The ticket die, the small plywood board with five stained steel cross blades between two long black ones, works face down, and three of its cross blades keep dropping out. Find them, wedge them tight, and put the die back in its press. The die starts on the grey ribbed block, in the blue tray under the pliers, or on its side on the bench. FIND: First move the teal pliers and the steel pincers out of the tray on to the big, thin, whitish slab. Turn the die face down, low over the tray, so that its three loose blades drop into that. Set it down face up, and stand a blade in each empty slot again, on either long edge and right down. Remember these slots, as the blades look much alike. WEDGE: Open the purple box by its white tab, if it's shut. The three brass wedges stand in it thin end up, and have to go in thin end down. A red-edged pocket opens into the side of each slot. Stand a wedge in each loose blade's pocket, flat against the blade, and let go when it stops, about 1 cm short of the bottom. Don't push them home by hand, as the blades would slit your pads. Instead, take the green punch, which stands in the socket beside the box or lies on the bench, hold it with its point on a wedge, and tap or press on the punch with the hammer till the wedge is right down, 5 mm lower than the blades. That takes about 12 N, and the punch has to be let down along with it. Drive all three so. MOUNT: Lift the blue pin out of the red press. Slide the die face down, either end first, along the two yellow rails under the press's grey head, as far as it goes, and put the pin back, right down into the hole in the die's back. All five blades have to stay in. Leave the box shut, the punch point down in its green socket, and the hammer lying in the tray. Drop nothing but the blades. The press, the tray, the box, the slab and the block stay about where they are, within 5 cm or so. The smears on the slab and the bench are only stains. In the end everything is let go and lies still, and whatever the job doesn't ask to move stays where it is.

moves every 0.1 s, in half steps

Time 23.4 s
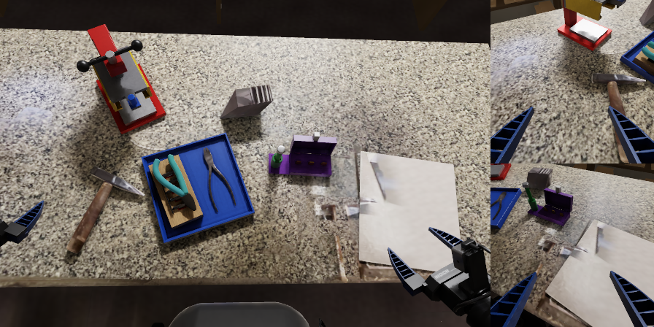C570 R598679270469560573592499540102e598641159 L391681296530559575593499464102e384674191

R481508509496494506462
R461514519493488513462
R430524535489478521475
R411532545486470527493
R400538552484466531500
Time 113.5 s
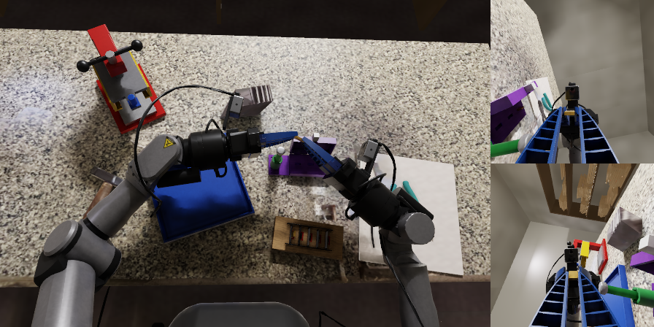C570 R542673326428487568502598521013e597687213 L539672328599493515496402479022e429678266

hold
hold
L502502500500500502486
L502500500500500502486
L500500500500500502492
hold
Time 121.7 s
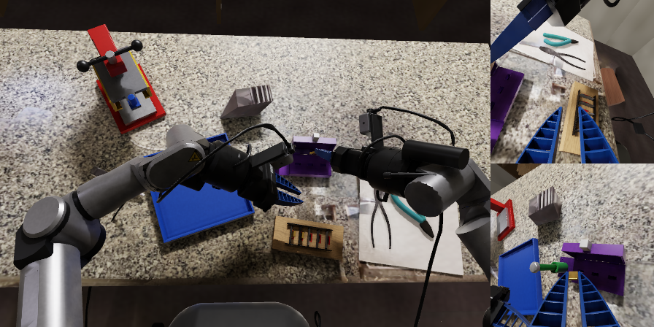C570 R554685323448567553583555512013e617639227 L541683296588542478500453412022e427661274

R489470493524502556500 L489468565453472465500
R485472493524504558500 L489466563455474463500
R484470495524506560500e476652440 L487466565455474463500
R482464497525508562500e452664447 L485468565453474465500
R480460497525508562500 L487470563455476465500
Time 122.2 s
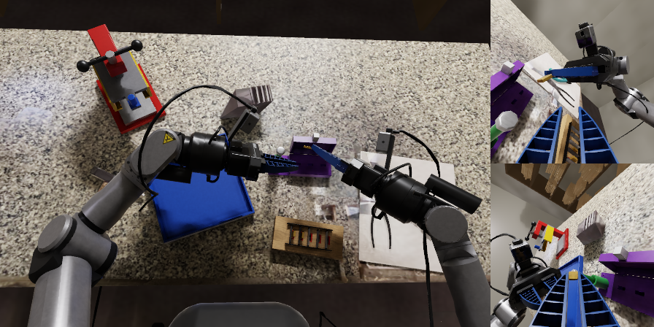C570 R549675322426519565546584528013e612666213 L538675312599505490497422438022e429675268

R480462497524508560500 L486470561459476467500
R482470497520508551500 L488476551466480472500
R486476497515506543500 L489480543472484478500
R492482497510504529500 L494488529481488485500
R496488498507502520500 L495492520487492489500
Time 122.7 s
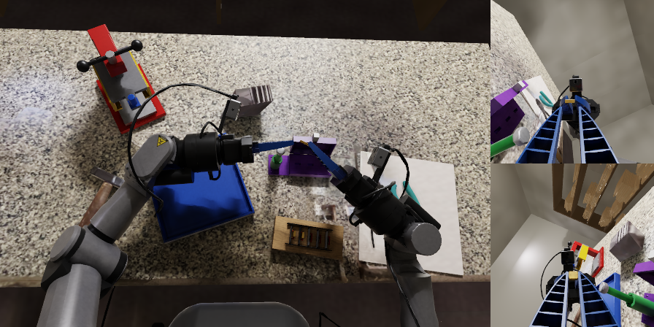C570 R545669322430482569515591539013e596688208 L537670322599484505488410458022e431681264

R498490500505500508500 L497494508494496494500
R498494502 L496498504
R498496500e492506503
Re492506501
R500494500
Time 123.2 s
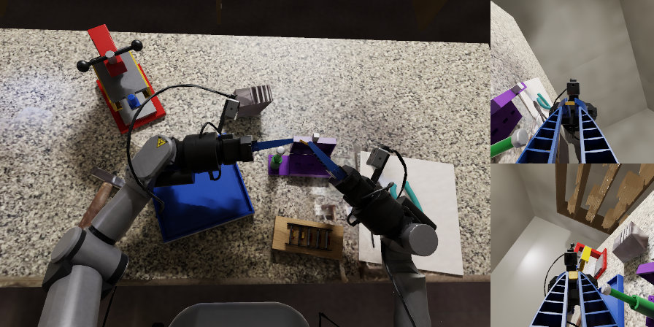C570 R545669322430480569514591540013e593690208 L536669323598483507487409460022e432682263

R500494500
R500496498
R500496498
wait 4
L516498501
L530496502
L534494500
